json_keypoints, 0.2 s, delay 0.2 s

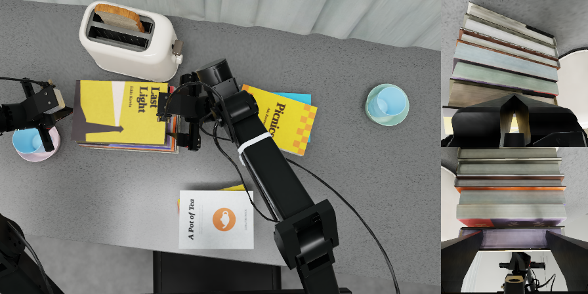R 466 87 152, 2 72 -70, -100 5 2, 83. L 479 328 144, 25 -64 -73, 93 36 0, 0. Camera 310 -9 961, 10 -2 -99, -1 -100 2
{"right": {"points": [463.6, 0.7, 235.2, 517.7, 84.0, 150.4, 414.5, 89.4, 152.8]}, "left": {"points": [448.9, 404.1, 231.5, 488.1, 331.5, 143.8, 469.5, 324.2, 143.8]}}

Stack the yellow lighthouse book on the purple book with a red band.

{"right": {"points": [462.6, 9.3, 229.1, 515.5, 96.9, 147.7, 411.8, 99.9, 149.6]}, "left": {"points": [449.7, 393.7, 223.6, 487.1, 311.5, 143.9, 468.3, 304.6, 144.7]}}
